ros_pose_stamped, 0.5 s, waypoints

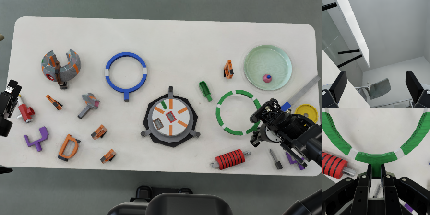R 340 -304 100, 11 9 -99, 71 -70 2, 18. L 417 480 320, 96 -29 2, -10 -26 96, 88. Camera 140 29 1358, 21 1 -98, 5 -100 0
right_pose: {position: {x: 0.3404, y: -0.3040, z: 0.1005}, orientation: {x: -0.920, y: -0.384, z: -0.071, w: 0.021}}
right_gripper: {position: 0.0180}
left_pose: {position: {x: 0.4165, y: 0.4797, z: 0.3201}, orientation: {x: 0.616, y: 0.334, z: 0.501, w: 0.508}}
left_gripper: {position: 0.0880}

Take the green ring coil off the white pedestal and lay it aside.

right_pose: {position: {x: 0.3429, y: -0.3444, z: 0.0647}, orientation: {x: -0.920, y: -0.390, z: -0.039, w: 0.015}}
right_gripper: {position: 0.0000}
left_pose: {position: {x: 0.4165, y: 0.4796, z: 0.3203}, orientation: {x: 0.616, y: 0.334, z: 0.501, w: 0.508}}
